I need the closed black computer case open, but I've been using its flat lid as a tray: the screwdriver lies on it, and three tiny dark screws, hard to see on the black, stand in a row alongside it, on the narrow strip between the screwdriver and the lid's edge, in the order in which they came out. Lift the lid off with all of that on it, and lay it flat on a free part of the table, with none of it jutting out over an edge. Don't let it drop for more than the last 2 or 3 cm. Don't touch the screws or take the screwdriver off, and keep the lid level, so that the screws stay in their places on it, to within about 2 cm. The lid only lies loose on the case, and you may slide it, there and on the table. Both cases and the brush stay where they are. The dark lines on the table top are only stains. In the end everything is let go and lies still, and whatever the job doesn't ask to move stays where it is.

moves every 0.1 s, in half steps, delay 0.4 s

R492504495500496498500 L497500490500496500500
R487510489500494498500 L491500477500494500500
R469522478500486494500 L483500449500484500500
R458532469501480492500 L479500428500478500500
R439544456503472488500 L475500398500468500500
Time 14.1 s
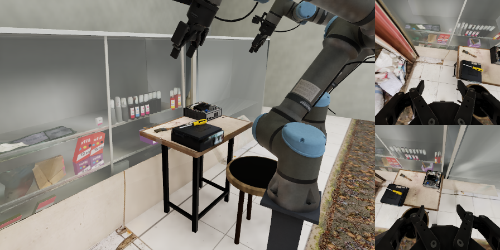C520 R588515592459588525551499586087 L491512435457587524551501586087

R429552447503468488500 L476500380500464500500
R414562436503462486500 L481500354500456500500
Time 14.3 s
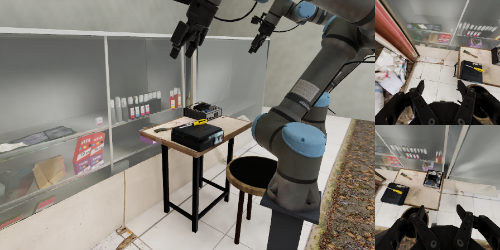C520 R587516590460588524549499587087 L490512432457587523548501588087

R408568434503458484500 L488500341500454500500
R399574425503452480500 L503498326500448500500
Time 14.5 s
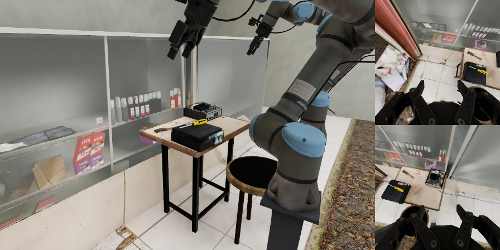C520 R583519587460589521543497590087 L488512425455587519541501591087

R395576423503450480500 L516500319500446500500
R387580417503448480500 L538498310500442500500
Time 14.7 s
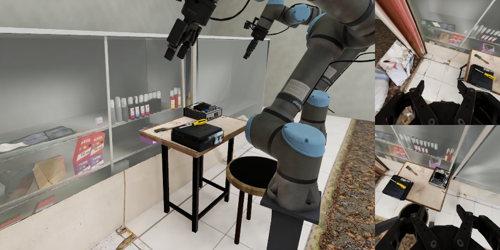C520 R578522584461590519536495593087 L486512417454587515533501594087

R385580416503448480500 L552498309500442500500
R383582414503446478500 L574498314500440500500
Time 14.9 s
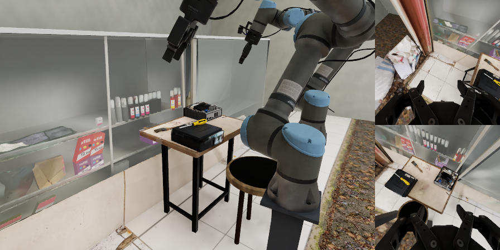C520 R567530576464592514519493598087 L485513399452587507515501599087

R385582416503446478500 L586498321500440500500
R387580417503448480500 L605498332498440500500
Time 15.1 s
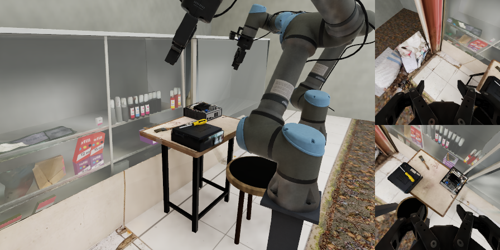C520 R560535571468594510507491599087 L486513386451587500502501600087

R389578419503448480500 L614500343498444500500
R395574423501452482500 L623498366500446500500
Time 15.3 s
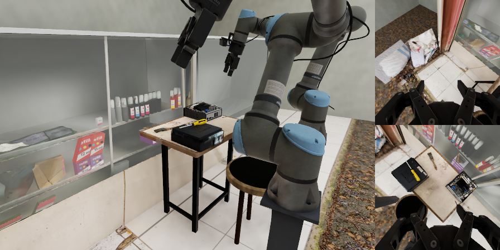C520 R547545561474596506486490598087 L492513364453587489479501598087

R400572427501454482500 L624500380500450500500
R412564434501460484500 L620498404500454500500
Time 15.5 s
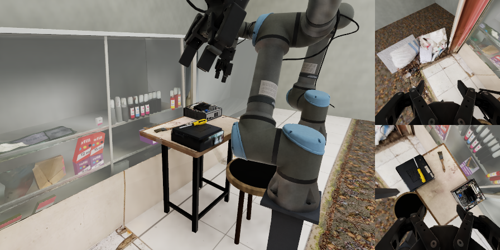C520 R539550555478598503473491596087 L498512352455587482465501594087

R418558441503462486500 L616498417500458500500
R433548452503468488500 L600500440500464500500
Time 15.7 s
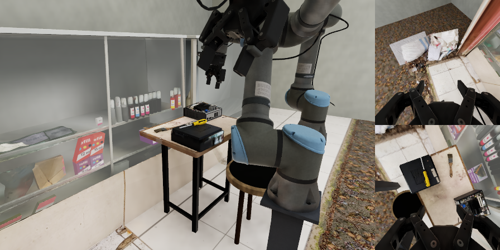C520 R526559546486599501453492588087 L511512334460587472445501583087

R443542458503472490500 L587500452500470500500
R462530471501482492500 L562498470498480500500
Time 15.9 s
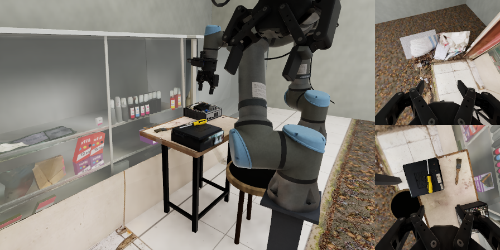C520 R518565540491600499441495581087 L522512324465587466432501574087

R473522480500488494500 L543498479500486500500
R489510491500494498500 L519498491
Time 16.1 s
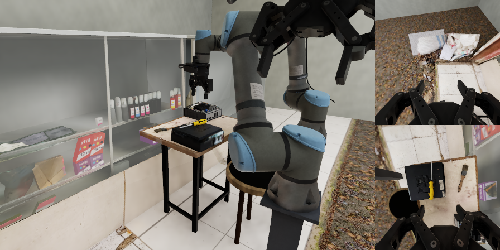C520 R510570535495600499432497573087 L532512317469587462423501564087

R494504496 L508500497
hold
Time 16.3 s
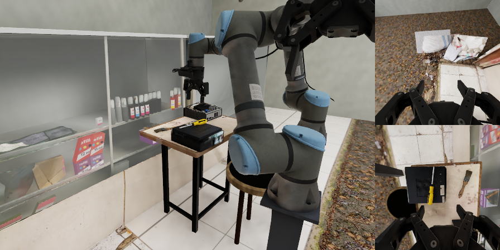C520 R506574531498600500426499568087 L540513313473587460418501557087

hold
hold
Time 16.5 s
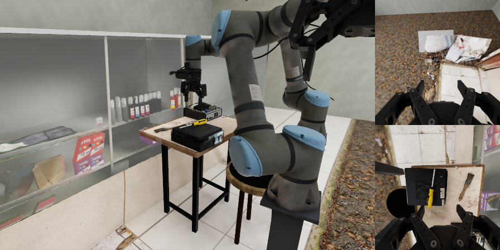C520 R504576530500600500424500565087 L543512311474587459416501554087

hold
R498512494498500498500
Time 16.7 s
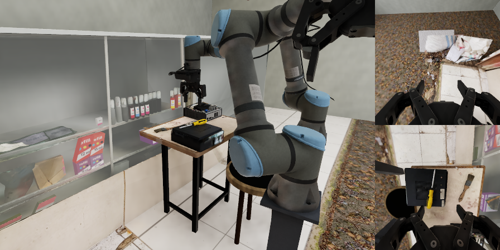C520 R503576529500600500424500565087 L544512311475587459416501554087

R497524490498502496500
R491552481494504494500
R487566477494506494500
R486578473493506491500
R488580473493506490500
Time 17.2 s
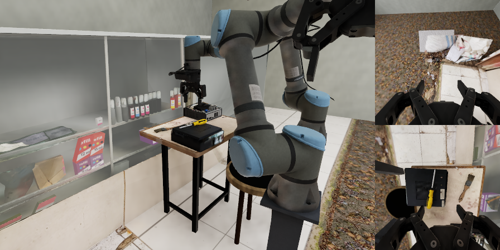C520 R503577529500600500424501564087 L544512311475587458416501553087

R489564477493506491500
R491548481494504494500
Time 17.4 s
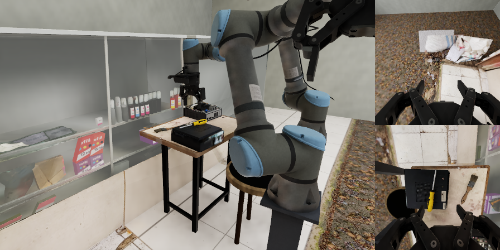C520 R502581527502600498424503565087 L544512311475587458416501553087

R495522492
R496512498
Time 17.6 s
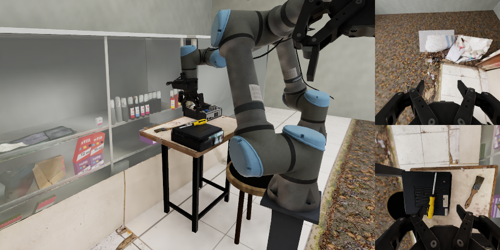C520 R501588525505600496425506566087 L544512311475587458416501553087

hold
hold
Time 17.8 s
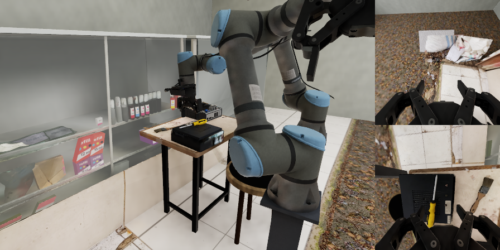C520 R500594523507599493427510567087 L544512311475587458416501553087

hold
R500508500
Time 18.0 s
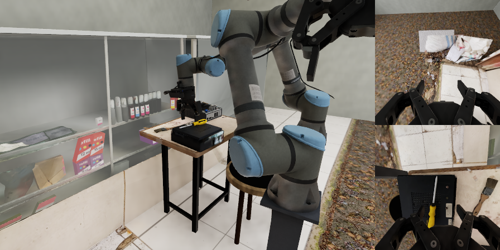C520 R500596522509599493427511567087 L544512311475587458416501553087

R500512500
R500522502
R502528502
R502532502
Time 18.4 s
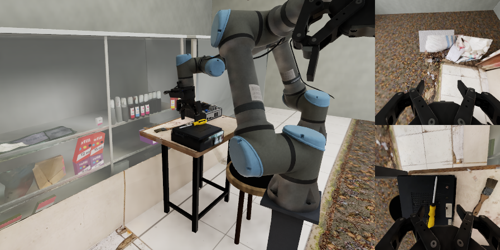C520 R500596522509599493427511567087 L544512311475587458416501553087

R502532502
R502524500
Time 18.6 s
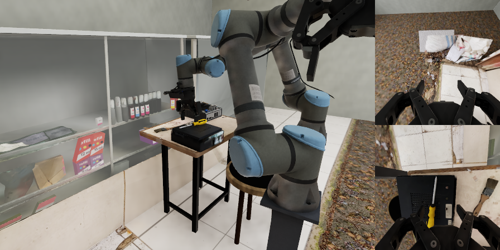C520 R500597522508599493427511567087 L544512311475587458416501553087

R506516498
R510508493
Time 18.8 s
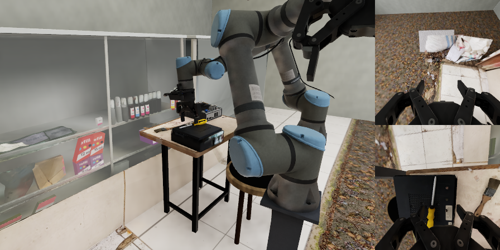C520 R500600522508599493427511567087 L544512311475587458416501553087

R515506487
R517500483
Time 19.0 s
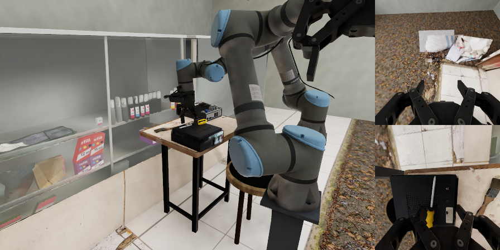C520 R500602522508599493427511567087 L544512311475587458416501553087

R519496481
R523496479
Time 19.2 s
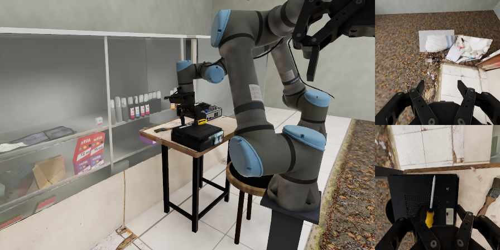C520 R500604522509599493427511567087 L544512311475587458416501553087

R523496479
R523498479
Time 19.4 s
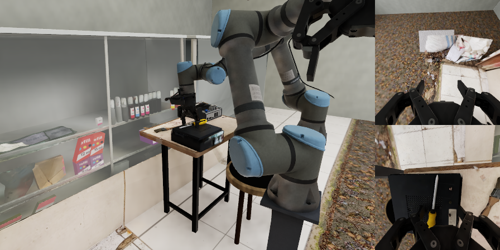C520 R502604521509599493427511567087 L544512311475587458416501553087

R521498479
R519498481
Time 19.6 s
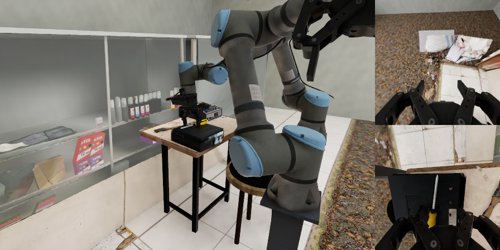C520 R503604519509599493427511567088 L544512311475587458416501553087

R517498485
R513498489
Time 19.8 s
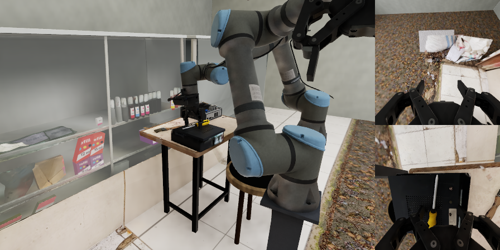C520 R505604518509599493427511567088 L544512311475587458416501553087

R511498491
R504492496
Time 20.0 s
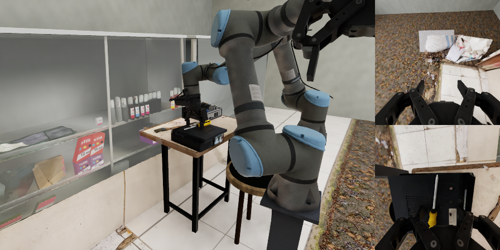C520 R507604516509599493427511567088 L544512311475587458416501553087

R500488500
R498466502
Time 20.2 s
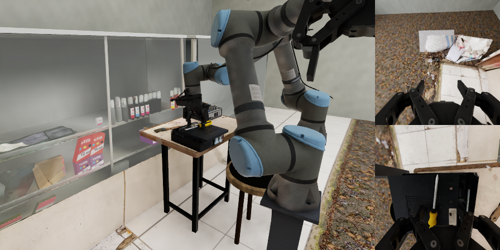C520 R509604515509599493427511567088 L544512311475587458416501553087

R496448502
R496442502
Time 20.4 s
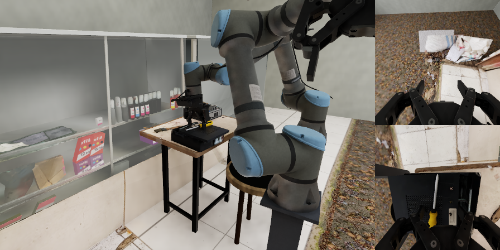C520 R509604514509599493427511567088 L544512311475587458416501553087

R498450502
R500470500
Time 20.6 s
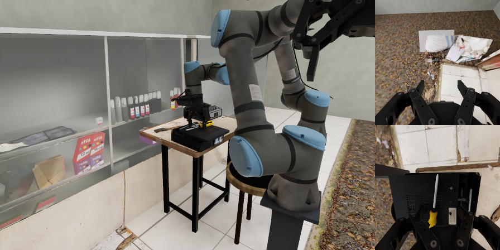C520 R510604514509599493427511567088 L544512311475587458416501553087

R500484500
hold
